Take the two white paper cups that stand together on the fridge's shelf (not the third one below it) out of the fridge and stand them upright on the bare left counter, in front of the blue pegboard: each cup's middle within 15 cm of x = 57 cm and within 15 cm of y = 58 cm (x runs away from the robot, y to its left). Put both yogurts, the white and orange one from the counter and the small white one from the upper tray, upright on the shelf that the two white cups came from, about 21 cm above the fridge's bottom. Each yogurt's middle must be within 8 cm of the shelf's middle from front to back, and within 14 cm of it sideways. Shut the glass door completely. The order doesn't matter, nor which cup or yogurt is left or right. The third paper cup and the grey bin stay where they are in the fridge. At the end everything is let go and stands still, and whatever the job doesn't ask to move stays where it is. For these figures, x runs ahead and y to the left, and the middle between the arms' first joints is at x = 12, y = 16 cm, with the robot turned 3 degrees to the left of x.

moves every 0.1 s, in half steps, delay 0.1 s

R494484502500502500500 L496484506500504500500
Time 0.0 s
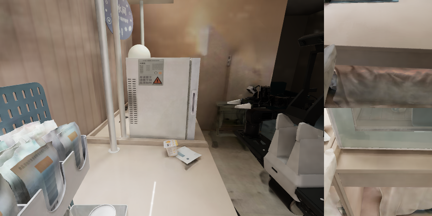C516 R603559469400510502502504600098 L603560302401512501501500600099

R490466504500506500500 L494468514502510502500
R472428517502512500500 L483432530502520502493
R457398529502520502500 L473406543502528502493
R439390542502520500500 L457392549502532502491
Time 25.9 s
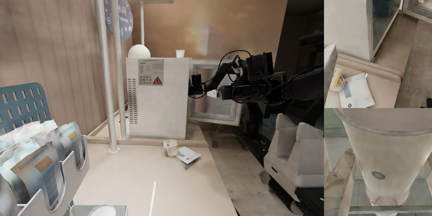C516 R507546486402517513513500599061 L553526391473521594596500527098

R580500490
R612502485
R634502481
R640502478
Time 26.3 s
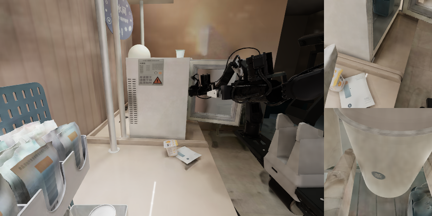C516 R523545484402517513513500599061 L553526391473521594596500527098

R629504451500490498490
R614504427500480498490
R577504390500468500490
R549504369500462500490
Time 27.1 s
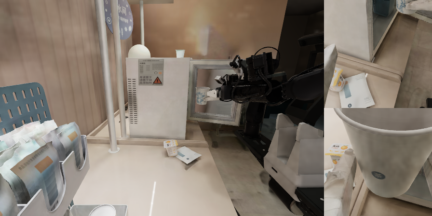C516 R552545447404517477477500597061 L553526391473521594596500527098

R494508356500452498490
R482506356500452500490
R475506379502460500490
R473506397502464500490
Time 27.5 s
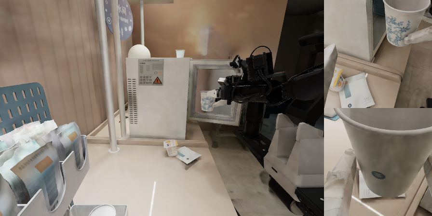C516 R550546417418517446445500583061 L553526391473521594596500527098

R478502431500476500490
R483506454500486500490
R493506476500492498490
R498504488
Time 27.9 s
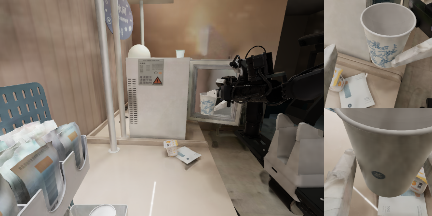C516 R547546407425517436436500577061 L553526391473521594596500527098

R502504496
R502504498
R502504498
R502504498
hold
L496512514496500498500
L491522530492500496500
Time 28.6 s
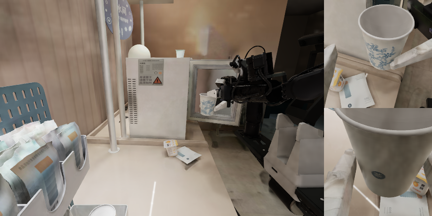C516 R547546407425517436435500576061 L553526391473521594596500528098

L485542558484502494500
L482562580476502493500
L482558584476502493495
L486546578480504493495
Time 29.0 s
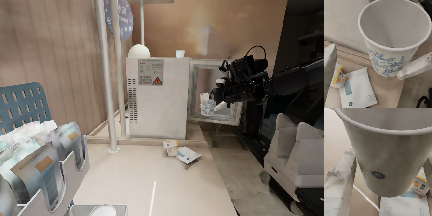C516 R547546407425517436435500576061 L549533401472533590596500529097

L489526558488504496494
L491518542492502498500
L495510522494500498486
L500506510498502500486
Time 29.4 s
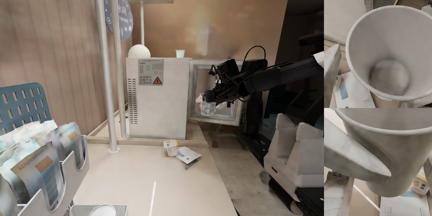C516 R547546406425517436435500576061 L547538410474542587596500528088

L502504504500502500486
L500504504500500500486
L498502502500500500486
L494504500500498500486
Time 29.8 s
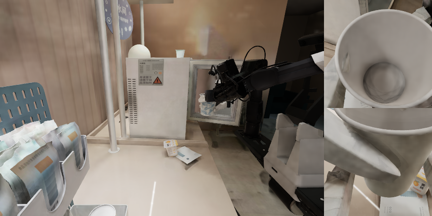C516 R547546407425517436435500576061 L548538412476542587596500526071

L496504500500498500493
L496504500500498500493
L496502500500498502493
L496502500
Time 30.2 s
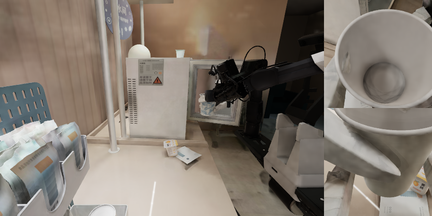C516 R547546407425517436435500576061 L548538412476542587596500526071

L496502500
hold
hold
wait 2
R500500498500500500523
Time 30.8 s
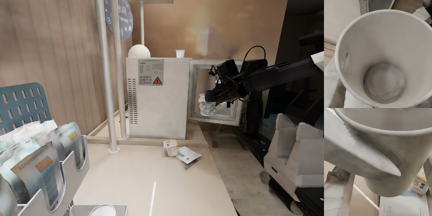C516 R547546407425517436435500576061 L548538412476542587596500527071

R500500498500500502523
R500498498500500502515 L504500500
R496500506 L512496502500506496490
R496500506 L512496502
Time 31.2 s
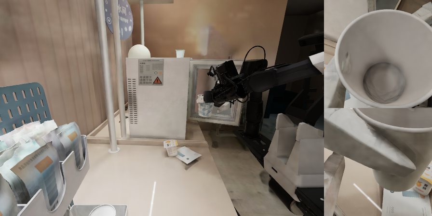C516 R548546406426517435434501575082 L546539412474543587596501529071

R496500504 L506496502
R496500504 L506498502
R510502514500504500500 L504482494
R523502523500506500500 L502466486
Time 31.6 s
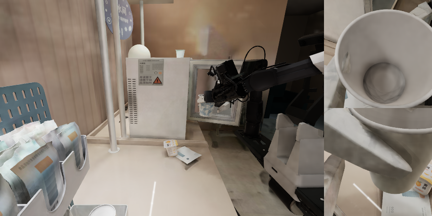C516 R548547406426517435434500575082 L547539412475543587596500528071

R543504549500512500500 L499458456502492502490
R558502567500518502500 L494456426502484504490
R536500593500526500500 L491476390502474502490
R507496608498530500500 L489498370500468502490
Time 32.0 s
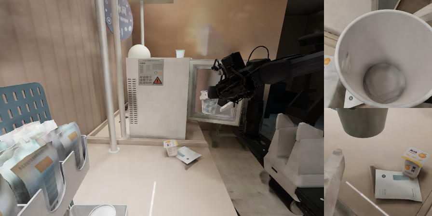C516 R555548416420518443442500582082 L547533402469542585594500534071

R481492625498538500500 L481526362498466498490
R473494631500540500500 L473536367500468498490
R469492633500540502500 L463546371500470500490
R469492633500540502500 L459554373500472498490
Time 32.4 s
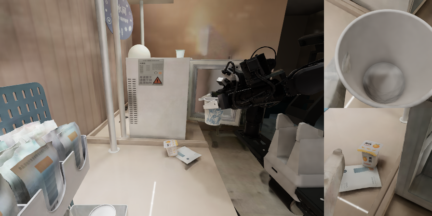C516 R551546443407516468467500594082 L541538374450542575583501555071

R455494623500538500496 L459554375500472498490
R441492614498536500500 L457552375500472500490
R412498576498524500500 L457550375500472500490
R393506543500514498500 L457552375500472500490
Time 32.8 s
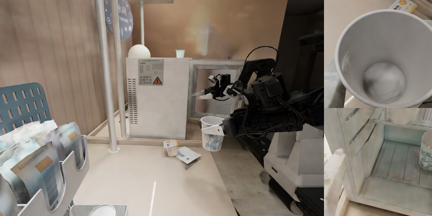C516 R542544462402515488487500599079 L534547353438542567573500568071

R394510515500506496500 L457556375500472498490
R408506502 L457562375498474498490
R436502498 L455560375498474498490
R458502497 L455560375500472498490
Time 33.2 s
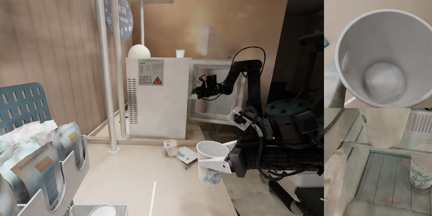C516 R524546466402517492492500600079 L525556329427542555560500580071

R480502497 L455560375500472498490
R492500496 L457560375500474498490
R496500496 L459560381500474498490
R498500496 L459560387500476500490
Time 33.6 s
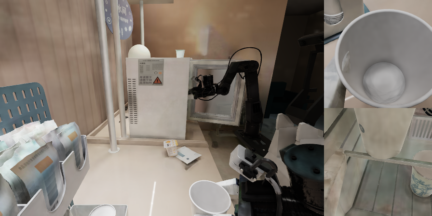C516 R521546466402517492492500600079 L517567306419542541545500589071

L466564409500482500490
L472570425500488498490
L481576450
L483578460
